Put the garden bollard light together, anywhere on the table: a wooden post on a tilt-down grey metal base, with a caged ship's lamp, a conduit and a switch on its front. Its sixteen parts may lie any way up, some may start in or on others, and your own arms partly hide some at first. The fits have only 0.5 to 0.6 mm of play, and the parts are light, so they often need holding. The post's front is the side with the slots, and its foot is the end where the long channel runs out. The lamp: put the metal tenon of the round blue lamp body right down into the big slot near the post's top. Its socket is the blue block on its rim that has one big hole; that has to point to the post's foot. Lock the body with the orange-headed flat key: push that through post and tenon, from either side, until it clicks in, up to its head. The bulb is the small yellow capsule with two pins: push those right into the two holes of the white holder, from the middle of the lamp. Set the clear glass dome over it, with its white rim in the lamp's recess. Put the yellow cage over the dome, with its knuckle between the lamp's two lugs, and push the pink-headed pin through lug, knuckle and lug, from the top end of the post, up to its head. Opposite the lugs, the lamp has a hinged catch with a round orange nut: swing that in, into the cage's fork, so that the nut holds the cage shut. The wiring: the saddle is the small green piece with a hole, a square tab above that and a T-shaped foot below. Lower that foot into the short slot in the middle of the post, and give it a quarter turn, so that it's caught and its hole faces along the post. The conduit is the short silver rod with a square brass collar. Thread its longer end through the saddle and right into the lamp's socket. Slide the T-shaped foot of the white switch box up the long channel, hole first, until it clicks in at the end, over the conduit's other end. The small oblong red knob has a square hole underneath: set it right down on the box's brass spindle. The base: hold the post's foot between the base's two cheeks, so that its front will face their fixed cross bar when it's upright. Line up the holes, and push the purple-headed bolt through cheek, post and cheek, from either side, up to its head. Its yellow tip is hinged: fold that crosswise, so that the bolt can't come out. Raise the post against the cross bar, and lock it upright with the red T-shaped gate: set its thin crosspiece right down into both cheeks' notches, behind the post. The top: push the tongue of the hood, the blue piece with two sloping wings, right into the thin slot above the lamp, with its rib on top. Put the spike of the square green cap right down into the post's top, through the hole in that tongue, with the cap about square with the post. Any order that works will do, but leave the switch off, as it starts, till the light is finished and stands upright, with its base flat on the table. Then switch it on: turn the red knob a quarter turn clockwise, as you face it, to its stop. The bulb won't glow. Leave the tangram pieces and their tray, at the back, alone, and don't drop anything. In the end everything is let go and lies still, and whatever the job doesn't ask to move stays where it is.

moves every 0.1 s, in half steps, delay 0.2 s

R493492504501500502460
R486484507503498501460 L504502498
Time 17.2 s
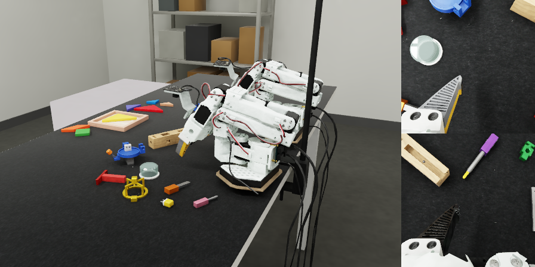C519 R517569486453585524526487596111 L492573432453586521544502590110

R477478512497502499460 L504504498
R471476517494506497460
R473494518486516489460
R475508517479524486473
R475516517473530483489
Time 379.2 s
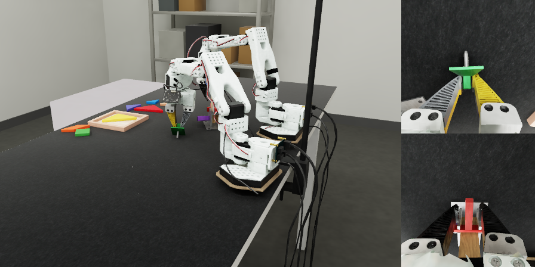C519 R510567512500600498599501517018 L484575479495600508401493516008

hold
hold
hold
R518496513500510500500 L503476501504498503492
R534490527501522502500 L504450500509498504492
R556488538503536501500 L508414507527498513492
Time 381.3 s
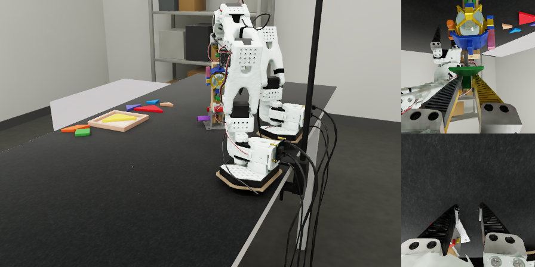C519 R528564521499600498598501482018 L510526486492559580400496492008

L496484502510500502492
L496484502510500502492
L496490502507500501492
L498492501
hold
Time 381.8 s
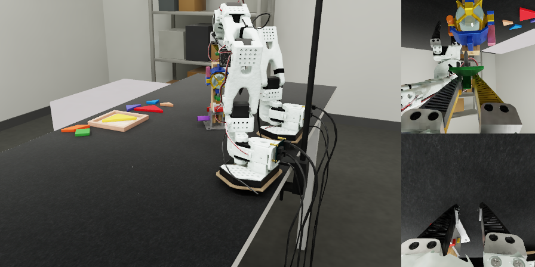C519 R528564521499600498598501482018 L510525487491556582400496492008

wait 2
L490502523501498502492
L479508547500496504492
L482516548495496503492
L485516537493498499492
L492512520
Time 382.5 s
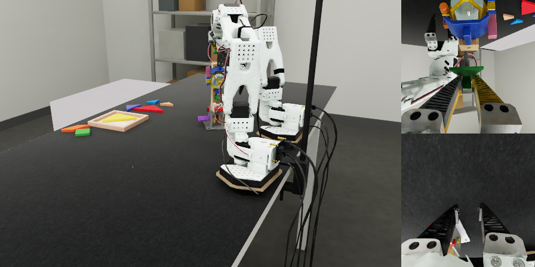C519 R528564521499600498598501482018 L508525493490555583401496491008

L495512503493500499492
L497508499
L497510499
L499510498
L499510498
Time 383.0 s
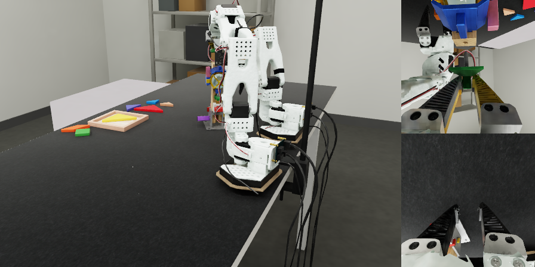C519 R528564521499600498598501482018 L508524497489553584401496490008

L499508498
L496506497
L499504498
L501504497
hold
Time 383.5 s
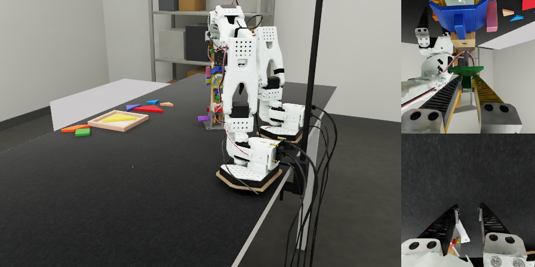C519 R528564521499600498598501482018 L507525497489554584401496490008

hold
L506502499
L512500498500504500492
L514498497501506502492
L509500500503504501492
L506494503510502502492
L505496504507502501492
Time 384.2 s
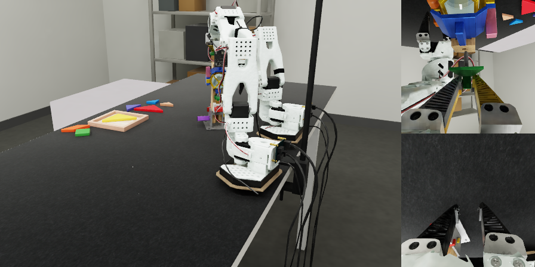C519 R528564521499600498598501482018 L507526496490556582401495491008

L505498504505502502492
L504498507507502501492
L504498507507502501492
L503500505
L503500505
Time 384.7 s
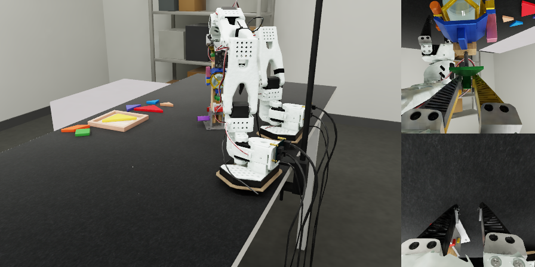C519 R528564521499600498598501482018 L508527495490556582401495491008

L503506505
L503510505
L503514505
L503518505
L503522505
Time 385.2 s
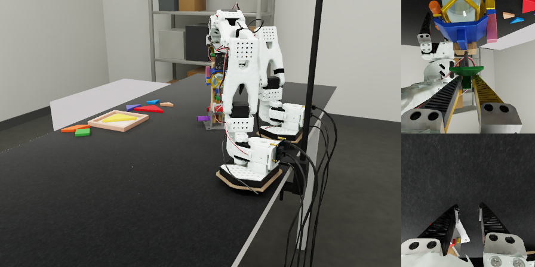C519 R528564521499600498598501482018 L508527496490553584401495491008

L502528504
L504528503
L504526503492500497492
L502526504492500497492
L504526503493500499492
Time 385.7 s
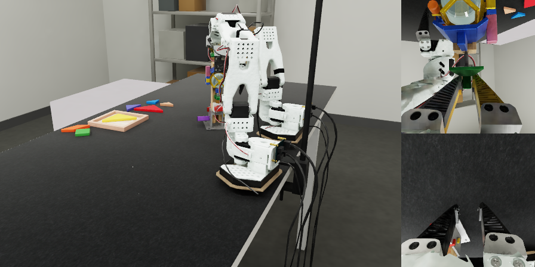C519 R528564521499600498598501482018 L508527496489549586401495491008

L504524503493500499492
L504526503492500497492
L500500500500500500492
hold
hold
hold
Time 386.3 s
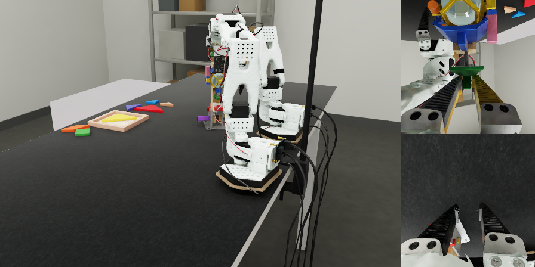C519 R528564521499600498598501482018 L508527496489549587401495491008

L500484500503500501492
L503466501506500499492
L501466502507500501492
L501472497507500501492
L500472496509500500492
L501470497510500502492
L501470497510500502492
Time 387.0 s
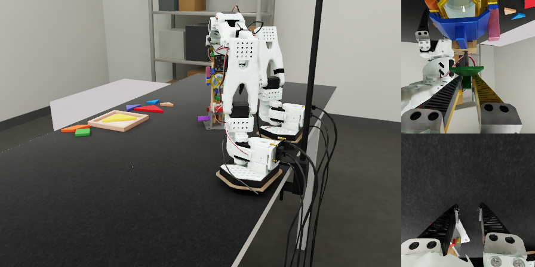C519 R528564521499600498598501482018 L508527497489551586401495491008

L502470495510500502492
L501480497507500501492
L501484497
L501488497
L501492497
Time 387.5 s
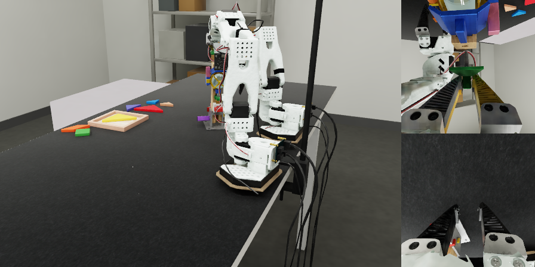C519 R528564521499600498598501482018 L508525497489549587401495491008

L500496500
hold
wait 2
L504498478495500496492
L506498456490498494492
L508502455488500495492
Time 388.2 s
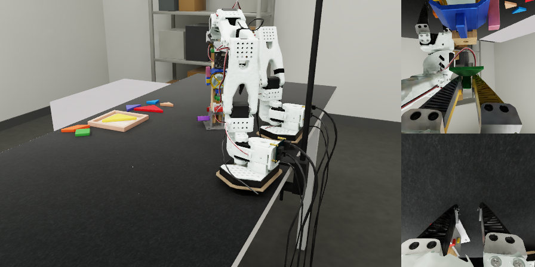C519 R528564521499600498598501482018 L508524496489548587401494491008

L507508462487500498492
L502506478492500497492
L501506493
L499506498
L500504500
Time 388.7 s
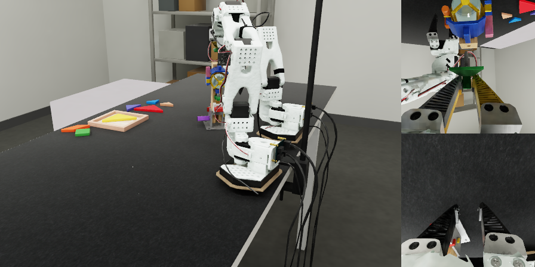C519 R528564521499600498598501482018 L509523487490554584400495492008

L499504498
L499506498
L500506500
hold
hold
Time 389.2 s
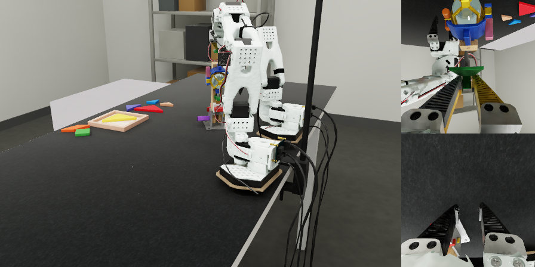C519 R528564521499600498598501482018 L509524487490555583400495492008

hold
L492500524504500503492
L482500548507498505492
L482502552507498505492
L487500545506500503492
L491494530508500503492
L493492513508500503492
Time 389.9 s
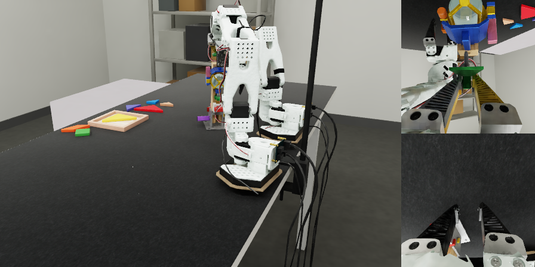C519 R528564521499600498598501482018 L509526494490557581400495492008

L493490508508498503492
L495492507508498503492
L495490507508500503492
L495492507506500503492
L496494505
L496494505
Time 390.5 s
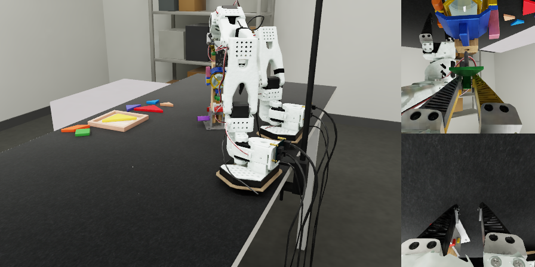C519 R528564521499600498598501482018 L508526496490556582401495491008

L497498504
L498498501
hold
hold
L506500499503500496492
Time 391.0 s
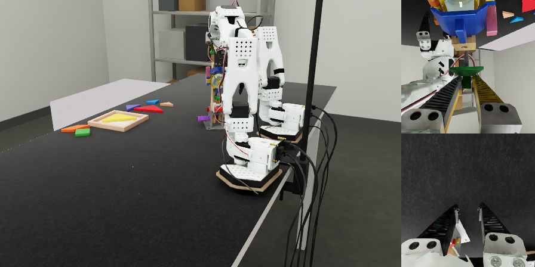C519 R528564521499600498598501482018 L508526496489555583401495491008

L512502498
L512504498502502495492
L508498498
L505502497
L505502497
L507500496
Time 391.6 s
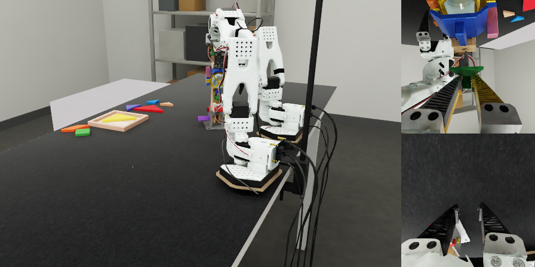C519 R528564521499600498598501482018 L508527497489554584401495491008

L506500499
L506500499
L505504497
L505506497
L505508497
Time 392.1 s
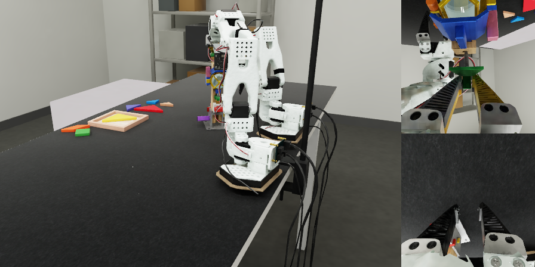C519 R528564521499600498598501482018 L508527497489553584401495491008

L504510498
L505514497
L504514498
L504512498
L504512498
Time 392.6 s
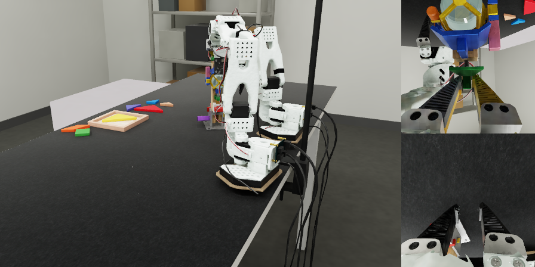C519 R528564521499600498598501482018 L508530497490553584401495491008

L503508496
L504502495
L504500495
L503500496
L504500498
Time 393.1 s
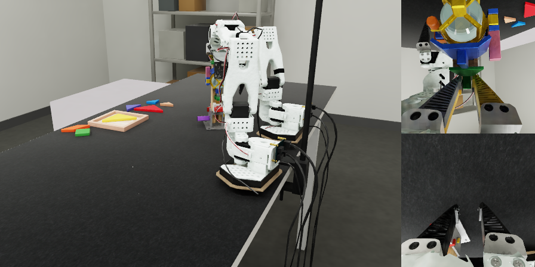C519 R528564521499600498598501482018 L508532497490553584401495491008

L504500498
L504498498
L504500498
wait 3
L502500499500500500514
L503498501502500499507
L503500501500500500505
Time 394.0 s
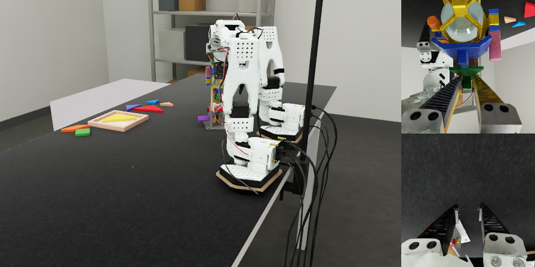C519 R528564521499600498598501482018 L508532496490553584401495491009

L503504501
L501504502
L501504502
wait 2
L505496475497500499500
L505490450495500498500
L505494445496500500514
L505508448493500499514
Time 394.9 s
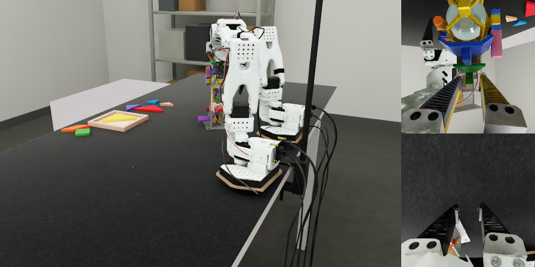C519 R528564521499600498598501482018 L509528493490549587400495492016

L503514467490500498510
L502510486493500499500
L501512493490500498500
L501510493493500499500
L501508493493500499500
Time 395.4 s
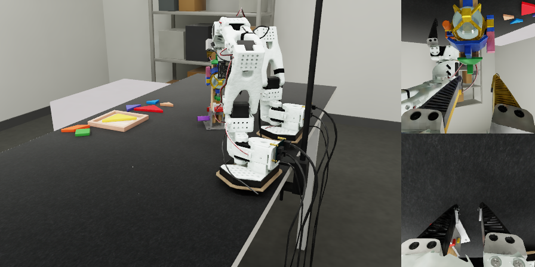C519 R528564521499600498598501482018 L510528487491549586400495492029

L499508494493500499500
L500506496
hold
hold
hold
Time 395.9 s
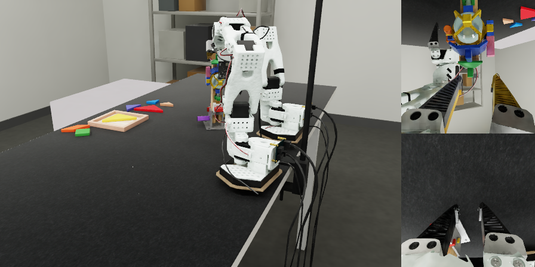C519 R528564521499600498598501482018 L510529486491552585400495492029

hold
hold
L502492490507512519492
L504486482513522538492
L505484475519532558494
L505482470522536572500
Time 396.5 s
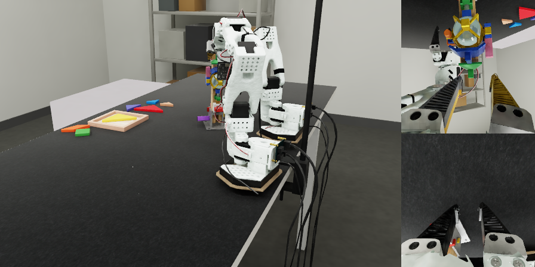C519 R528564521499600498598501482018 L510530483491552585401484499023

L504482473523534578500
L501482479525530582500
L501488488523526583500
L504494495521524584500
L503526505518518574500
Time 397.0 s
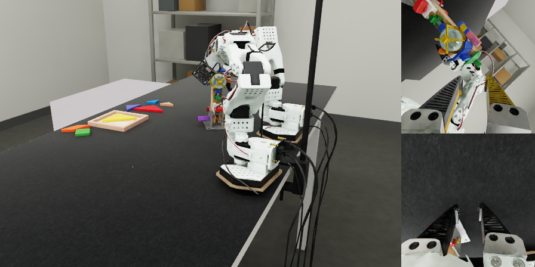C519 R528564521499600498598501482018 L512528476490532594441422520022

L501554511516512561500
L501562511510508542500
L498558510505504527500
L498552510505502518500
L497550508503502514500
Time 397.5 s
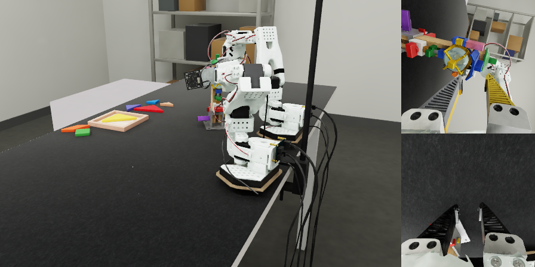C519 R528564521499600498598501482018 L514539478489516598487402515022

L498544510505502513500
L497536511506500511500
L497538511506500511500
L498538513507500510500
L498542513506500508500
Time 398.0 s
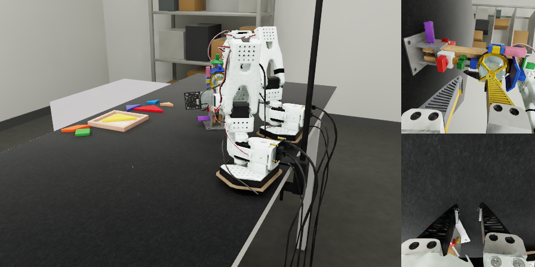C519 R528564521499600498598501482018 L514553481489515598496401515022

L498538513508500507500
L498532510508500507500
L497524508505500506500
L498508505506500503500
L499492503509500504500
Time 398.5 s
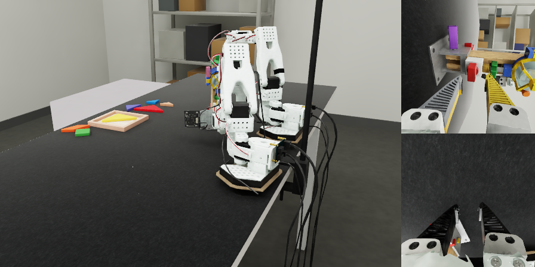C519 R528564521499600498598501482018 L513564483489516598499401516022

L500490500509500504500
L498490501508500503500
L498490501506500503500
L498490501509500504500
L498492501506500503500
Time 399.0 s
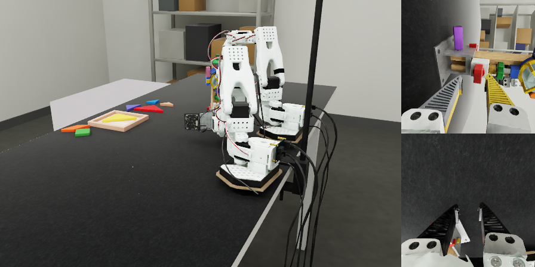C519 R528564521499600498598501482018 L513565484489515598500401516022

hold
hold
hold
L498500505504500503500
L497502515507500505500
L496502518
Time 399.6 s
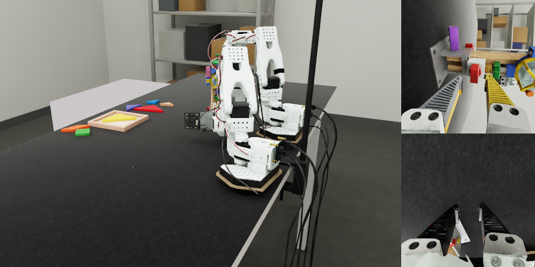C519 R528564521499600498598501482018 L513564484489512599502401512022

L497498515
L497500515
L497502515
L498502513
L498498510
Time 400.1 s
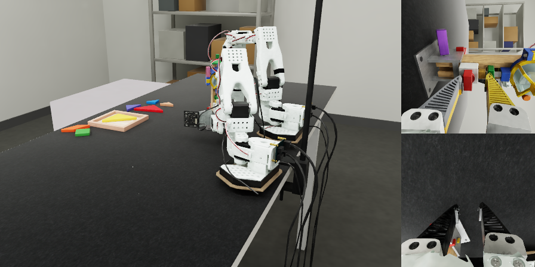C519 R528564521499600498598501482018 L513562488489505599504400505022

L498500505
L497502504
L499502503
L499502503
L499504503
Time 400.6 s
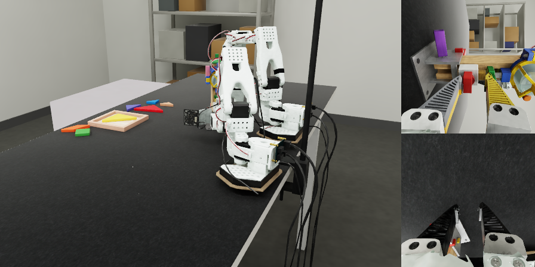C519 R528564521499600498598501482018 L513562489489506599504400506021

hold
hold
hold
hold
L499502498499500494486
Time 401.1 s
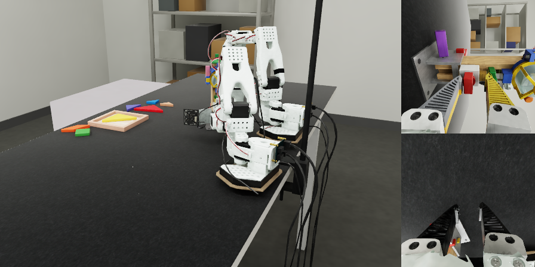C519 R528564521499600498598501482018 L512562489489507599504400508021

L498502496498498488486
L499504498497498490491
hold
L501504497498500513500
L502504499494502528500
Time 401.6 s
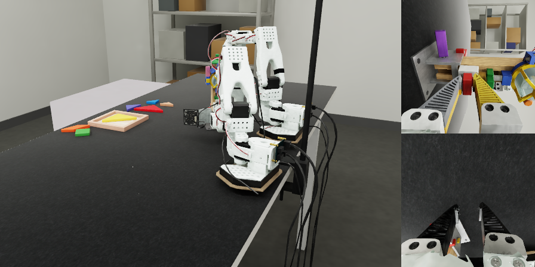C519 R528564521499600498598501482018 L512562489489507599502400508009

L504504498493504539500
L504504498493504542500
L504504498492506554500
L505506497490506568500
L505506497489506571500
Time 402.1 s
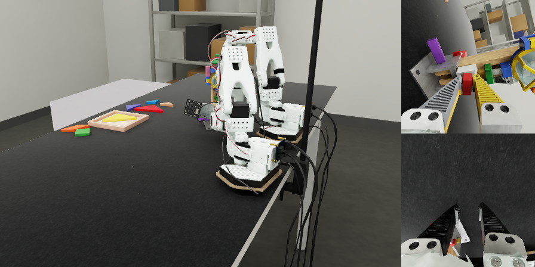C519 R528564521499600498598501482018 L513562489489507599533406511009

L504506498490506568500
L504508498490506568500
L504508498489508571500
L504508498489508571500
L503508496489508571500
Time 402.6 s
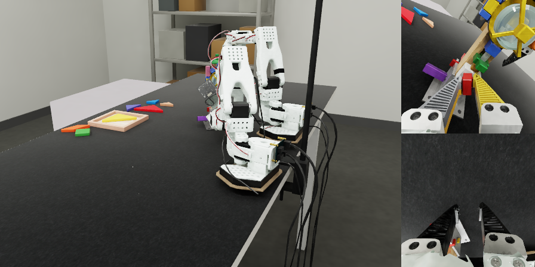C519 R528564521499600498598501482018 L515564489489507599589457513009

L501506497492506558500
L501506497494504544500
L501504497495504534500
L499504498495502530500
L501504497497502515500
